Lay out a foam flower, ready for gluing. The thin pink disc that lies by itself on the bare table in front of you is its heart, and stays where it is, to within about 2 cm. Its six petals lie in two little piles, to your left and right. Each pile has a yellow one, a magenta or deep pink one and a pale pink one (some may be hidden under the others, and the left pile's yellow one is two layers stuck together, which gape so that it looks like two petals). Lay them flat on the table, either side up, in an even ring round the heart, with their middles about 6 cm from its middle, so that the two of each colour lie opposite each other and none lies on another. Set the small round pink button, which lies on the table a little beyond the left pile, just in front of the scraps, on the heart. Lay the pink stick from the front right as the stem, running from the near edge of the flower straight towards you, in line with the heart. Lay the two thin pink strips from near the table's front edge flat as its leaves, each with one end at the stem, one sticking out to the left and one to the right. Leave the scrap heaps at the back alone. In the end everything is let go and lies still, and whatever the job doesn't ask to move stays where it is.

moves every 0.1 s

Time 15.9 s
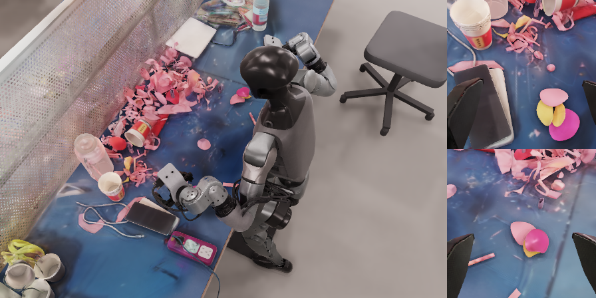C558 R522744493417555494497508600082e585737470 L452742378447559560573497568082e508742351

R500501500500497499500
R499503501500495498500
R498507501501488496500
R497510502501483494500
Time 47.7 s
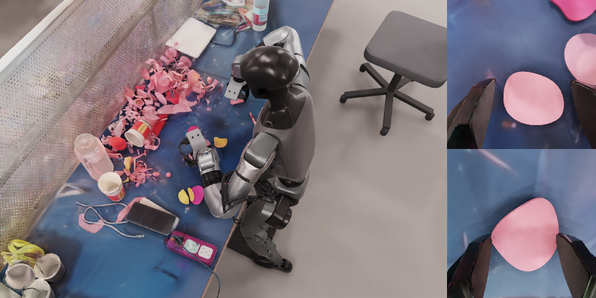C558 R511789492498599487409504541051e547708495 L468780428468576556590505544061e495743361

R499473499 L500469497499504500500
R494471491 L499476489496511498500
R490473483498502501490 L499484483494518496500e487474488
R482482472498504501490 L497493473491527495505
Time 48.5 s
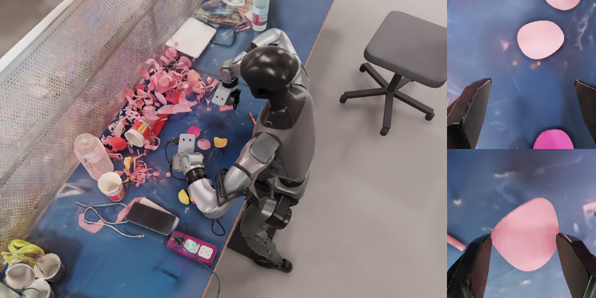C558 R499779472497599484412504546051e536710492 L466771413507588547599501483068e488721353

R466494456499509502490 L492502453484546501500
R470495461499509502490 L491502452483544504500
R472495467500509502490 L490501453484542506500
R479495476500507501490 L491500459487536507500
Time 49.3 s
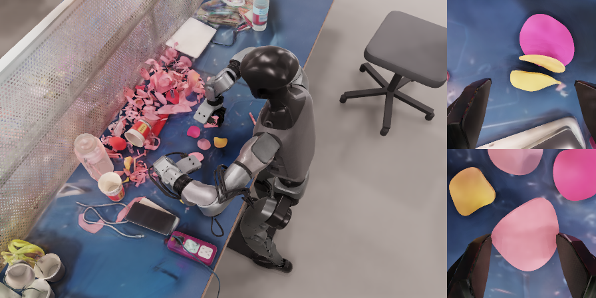C558 R486779455493599484418503556051e519718481 L465773390523597507555493417069e487717353

R497495498 L495497495499502502500
R497495498 L495497497
R497495497 L495497498
R498497498 L495497498
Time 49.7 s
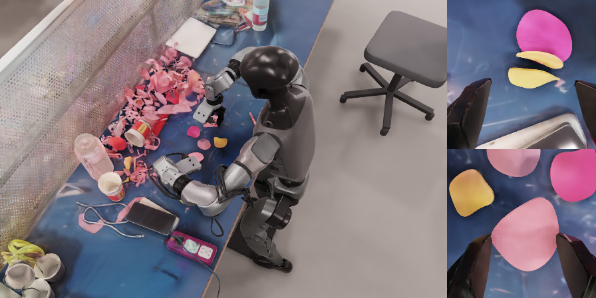C558 R486778454493598484417503556051e519718481 L464773390522597506554493416069e487717353

R499498499 L496497498
L497497499
L497498500
L498499501
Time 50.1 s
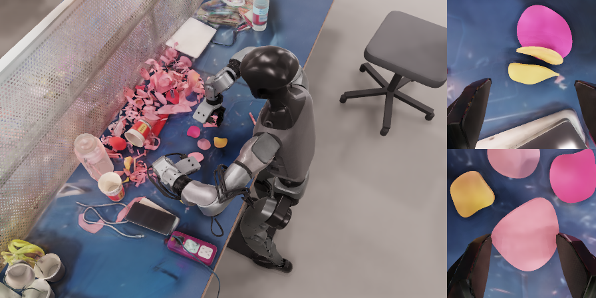C558 R485778454492598484417503556051e519717481 L463772389521598506555493417069e487716353

hold
hold
hold
R500506499 L502505499501503501500
R499512497499500499490 L504510498503506502500
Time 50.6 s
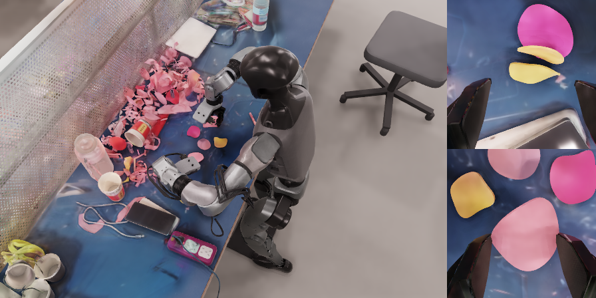C558 R485778454493598483417503556051e519718481 L464773389521598506554494416069e488717353

R499521498 L505519498503507502500
R500526501 L504525498502506502500
R500525503 L503525499501504501500
R499521502 L503522498
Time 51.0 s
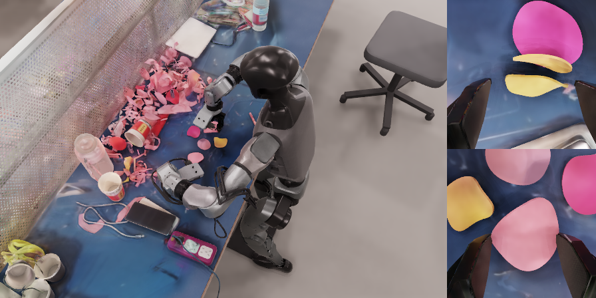C558 R486786453494598482417505556051e520722480 L464780389519598508548498412069e488719353

R499514502 L502516498
R500510502 L502512498
R500507502 L502507499
R501505501 L502505499
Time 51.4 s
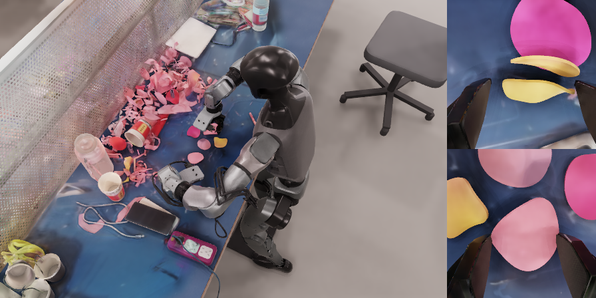C558 R485788453493598482417505556051e520723480 L464783389518598508548498412069e488721354

R501504501501500500514 L503503499500500499477
R501503501501500499513 L503503500500500499477
R501503501501500499508 L503502500500500499487
R501503501 L503502499499500499490
